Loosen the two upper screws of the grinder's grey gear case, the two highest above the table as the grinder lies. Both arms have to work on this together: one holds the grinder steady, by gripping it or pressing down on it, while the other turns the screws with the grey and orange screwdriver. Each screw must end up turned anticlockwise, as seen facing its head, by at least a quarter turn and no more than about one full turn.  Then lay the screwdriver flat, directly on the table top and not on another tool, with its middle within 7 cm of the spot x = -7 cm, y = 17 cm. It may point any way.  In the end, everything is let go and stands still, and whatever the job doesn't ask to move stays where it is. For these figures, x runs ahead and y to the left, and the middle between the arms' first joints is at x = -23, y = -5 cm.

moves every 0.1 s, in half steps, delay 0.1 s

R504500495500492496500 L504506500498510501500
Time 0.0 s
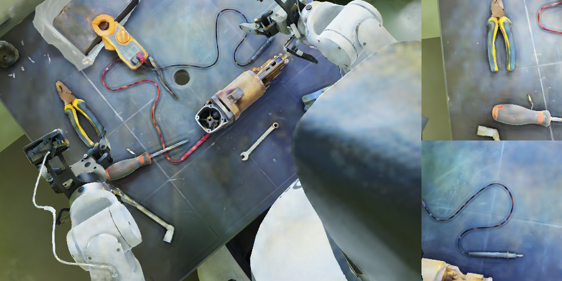C581 R527742366440561552565499576121e620732285 L435736288459560568585499552120e481718171

R506500491499484491500 L509510499496518500500
R512498490501476487500 L507518493492526503492
R514498489502472484500 L512522492491532504492
R516498487501470483500 L511526491491534504490
R516498487501470483500 L511526491489534502494
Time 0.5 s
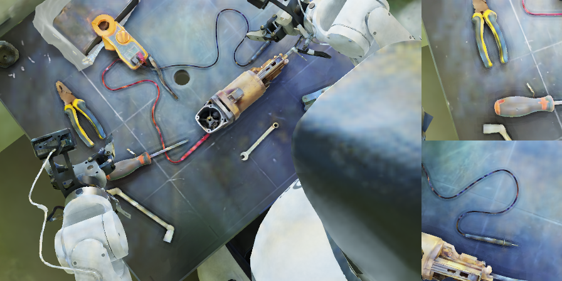C581 R529743362437567539548494588121e625730291 L438739289474563573595502531113e477714168

R517498489502470484500 L508526490489534502492
R516500487502470484500e539466560 L508520495491536504495
R517500489501470483495e542458568 L509518496492536505492
R516502487501468480495 L511518498493534504494
R516500487502468482500 L511520498492534503491
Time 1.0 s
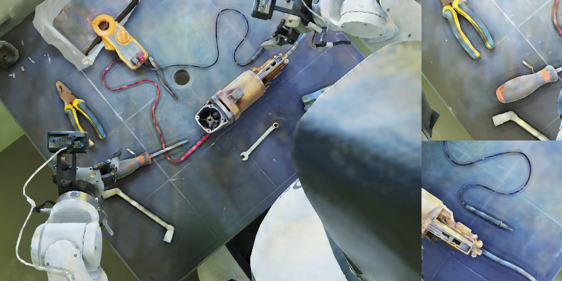C581 R533743357439576521520489597118e632723304 L442745287497569573600506498101e470708167

R515500486501468483500e531448563 L509520496491536504494
R515502486501470483500e533438569 L509518496491536504492
R517502489502468482500 L511518498492534503495
R515502486502468482500 L511518498492534503492
R516500487501470483500e508448552 L511518498492536503494
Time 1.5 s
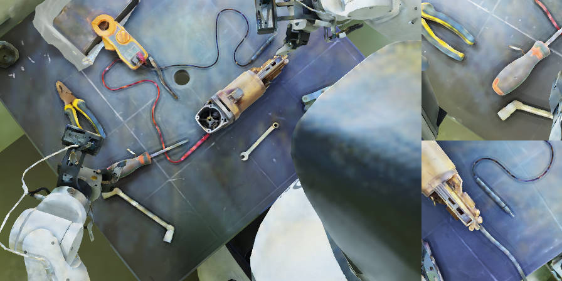C581 R536743352448585505489488599116e637712317 L447750286518574565594507466089e463705171

R514500484501468483500e507440555 L509518499492536505491
R517500489502468482500 L510518501492534505494e460470531
R516500487501468483495 L513518501492536503492e457466533
R513500487501470483495e487462539 L508518495491536504494
R513500487501470483500e487458539 L508518497491536504492
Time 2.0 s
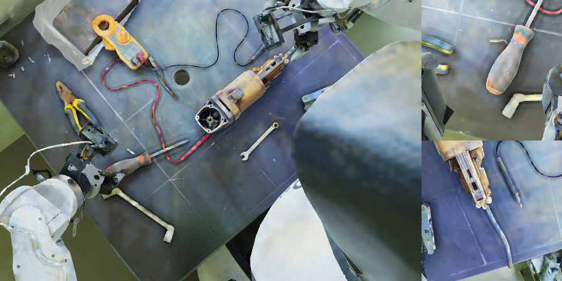C581 R540744347462592491459492591113e636702327 L451755285536579551577506437077e454698179

R516498487502468482500 L505520492490536507494e424384552
R512498490502472484500 L501520490490534507492
R511498491501476487500 L496516491491530508494e458414561
R511500495501480487500e491454530 L496512493493524507500
R507500500502490492500 L499510498494522506494
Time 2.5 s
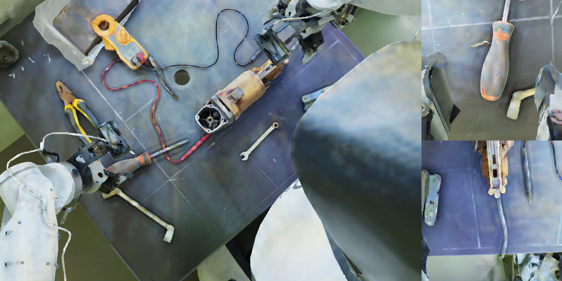C581 R543744343478596483437499578112e633693335 L455760284546582534556503417066e441678191

R502498503 L503510498493522504495e487454554
L501510497493522504500
Re505472508 L497508499496516505500
Re505472508 L497504499497508502500
R503498505 Le498488508
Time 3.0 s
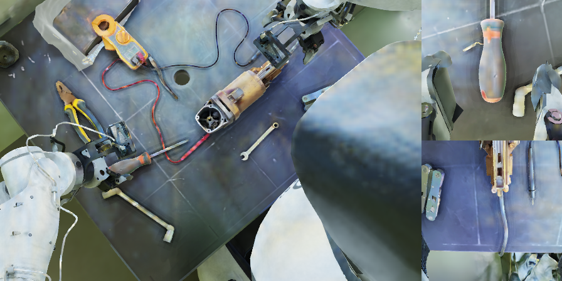C581 R543744343480597483435500576112e632688338 L456762283549585522541500409061e438670201

L496498500
hold
hold
hold
hold
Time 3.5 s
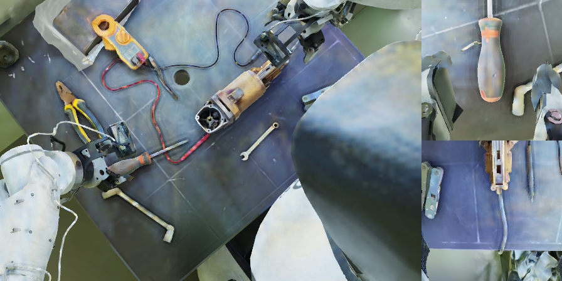C581 R543744343481597483435500576112e632687338 L456762283549585521541499409061e438669202

hold
hold
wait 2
L500520500
L500538500
L503560493
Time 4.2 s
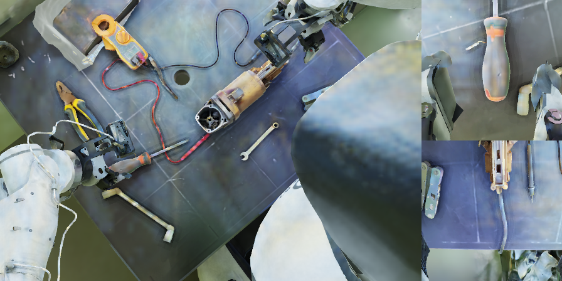C581 R543744343481597483435500576112e633686339 L455764284548585522541501409061e438669203

L503564491e504512528
L503558491e503506531
L499532491
L496522498500500500494
L497524499500500500494
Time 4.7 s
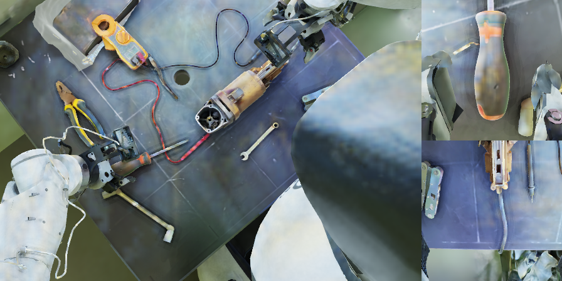C581 R543744343481597483435500576112e633686339 L455775283549585522541500409060e440672209

L501530494e502500522
L506528491e502496522
L498520494
L497516499
L499518498
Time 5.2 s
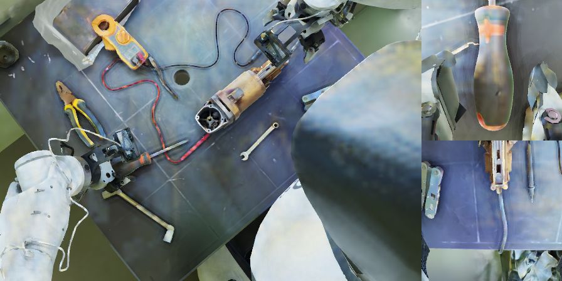C581 R543744343481597483435500576112e633686339 L455780283549585522541500409056e440673213

L505522492
L503518491e503496515
L505512492e501492513
L498504497
hold
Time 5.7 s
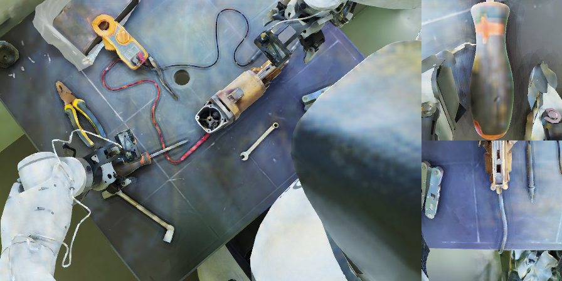C581 R543744343481597483435500576112e633686339 L456783283549585521541500409056e441673216

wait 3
L502504499
L502508499
L502512499
L502516496
L505516492
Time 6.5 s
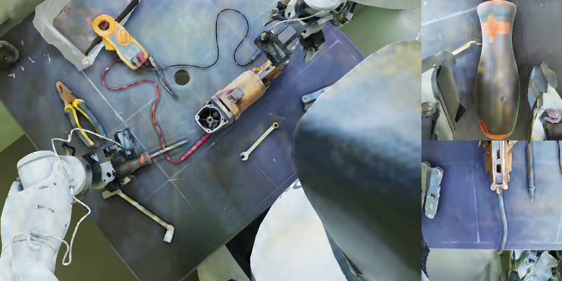C581 R543744343481597483435500576112e633686339 L455784284548585522541500409056e441673217

L505514492e502496511
L503512493e501494513
L498506497
hold
L500498500
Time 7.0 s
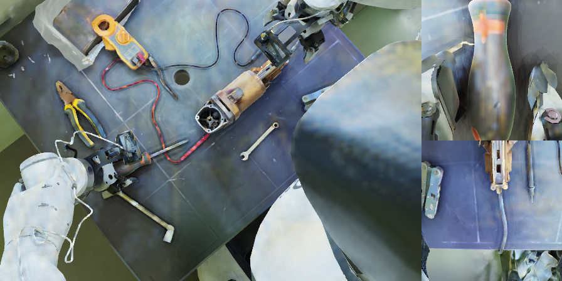C581 R543744343481597483435500576112e633686339 L456786283549585521541500409056e442673219

L500498500500498500460
L500498500500498500460
L500500500500500500460
L500500500500500500462
L500500500500500500462
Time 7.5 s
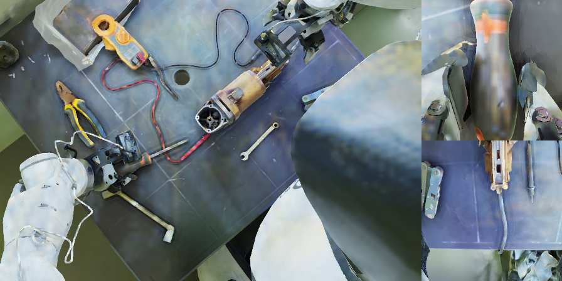C581 R543744343481597483435500576112e632687339 L455786283549585522541499409040e442673218

L501500502500500500462
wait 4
R481510486 L500480500
R464518471 L500462500
R452526455501498497500 L503448501503498501490
R450528452e448510515 L507446500
R451526453501498497500e452500517 L509450496503496501490
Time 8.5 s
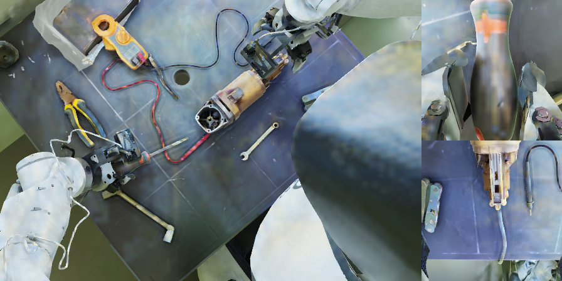C581 R536748338481597484436500577112e626690340 L456779282548585522542500409040e440668214

R452524462505498497500 L518456495505488504490
R448524457 L527462490506480506490e491460449
R452524455501498497500 L533464488505480504490e493464452
R453526457e440500510 L531466482504482507490
R453528457502498496500e438492511 L534468483504480507490
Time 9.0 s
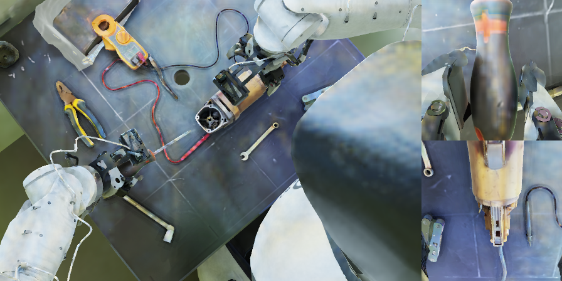C581 R524754327483598486436500577112e613694342 L461770281540586532554505416040e438660204

R456522465505498497500 L535470484505482504490
R470514476 L524480489504490502490
R478512481 L508492495
R478512481501500497500e465478508
R478514476e460470512
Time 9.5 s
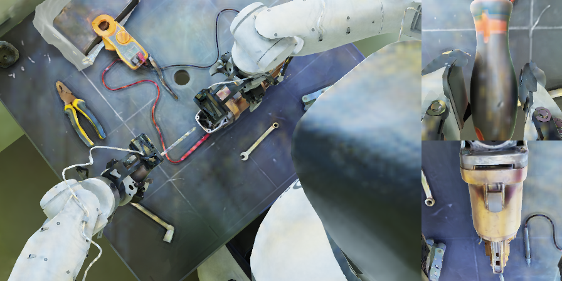C581 R516759320485598488436500577112e602694342 L466765278534586537562509422040e438658195

R481508489
R485506491
R488506489
R488506489e476478506
R488506489501500497500e475472509
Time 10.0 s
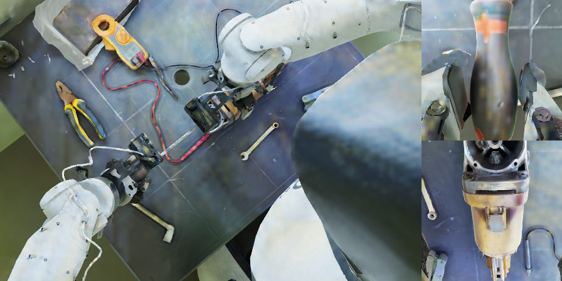C581 R512761317486598488436500576112e596690344 L466765278534586538563509423040e438657195

R490504495
R490504492
R495502496
R499502498e495488503
Re495488503
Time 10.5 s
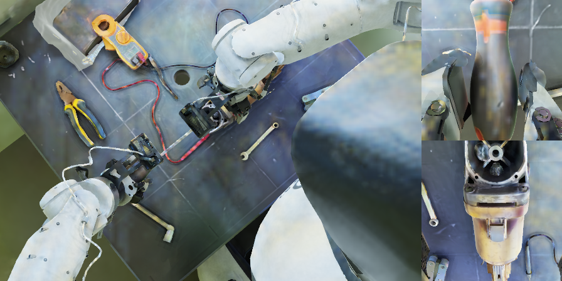C581 R510762315487598488436500576112e592687344 L466765278534586538563509423040e438657195

hold
hold
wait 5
R508512509506498494500 L506502501501500502490
R518524520511498488500 L509504503505500504490
R526540529517498482500 L515508505507502507490
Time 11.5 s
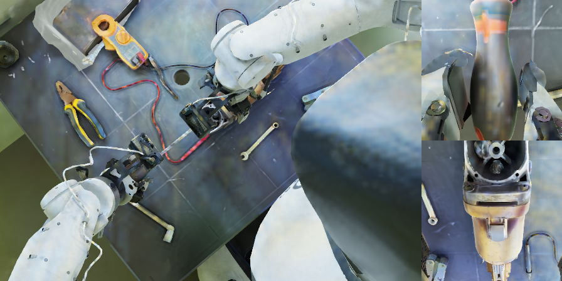C581 R511763316490599491435500576112e591686345 L466765279532586539563511423040e438658195

R527546528517498482500e467484497 L518510502506502506490
R518532517511500488500e472476501 L519510497
R508526512506500494500 L518510498504500502490
R502530506 L516512499506500506490
R505534504 L517512496505502504490
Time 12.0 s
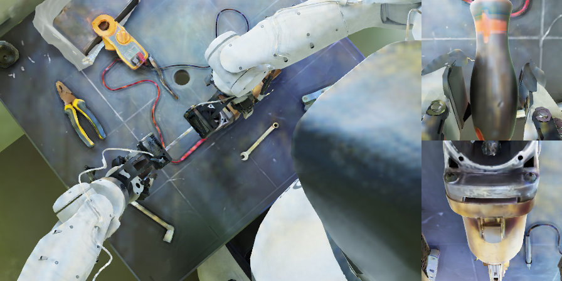C581 R515772321500600500435500576112e586684344 L468766281528585545562520424040e438658195

R506522501 L513510494
R502516499e489488502 L511508495501500502490
R502516499e487486501 L511508498
R502516503 L512508497501500502490
R500516504 L511508498
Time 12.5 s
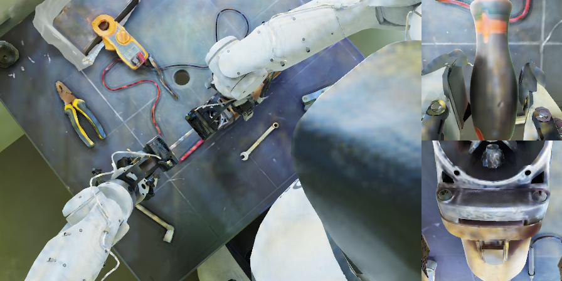C581 R515777321500600499435500576112e584684344 L470767281525584547561524424040e438659195

R500516500 L512508497501502502490
R502516499 L511508498
R502514499 L511508495
R503508501500500500460 L508506495
R502504499500498500460 L507506496
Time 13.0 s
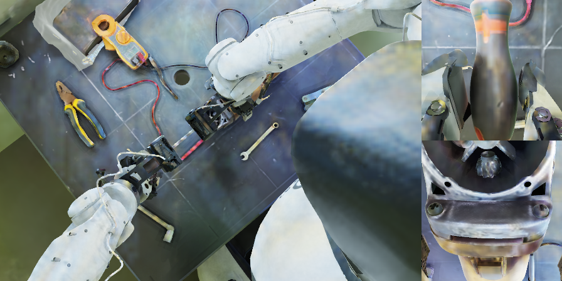C581 R515780321500600500435500576106e583685343 L471767282524584548560526424040e438660195

R502502499500498500460e497492502 L506506494
R502502503500500500460 L506506494
R502502503502500499460 L503502498
R502502503502500499460 L502502499
hold
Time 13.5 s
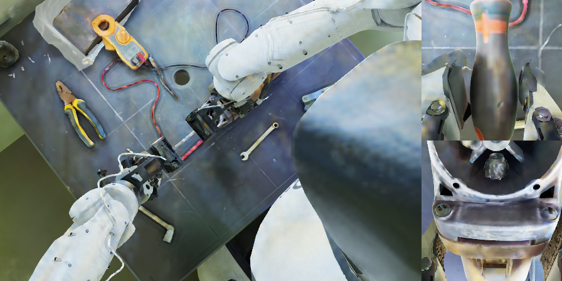C581 R515780321500600499434500575082e583684343 L471768281525584548560526424040e438660195

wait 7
L507500510510502508490
L513500516519504514490
L519502511516504514490
L513504501507502507490
L510504505506502506490
L508502509510502508490
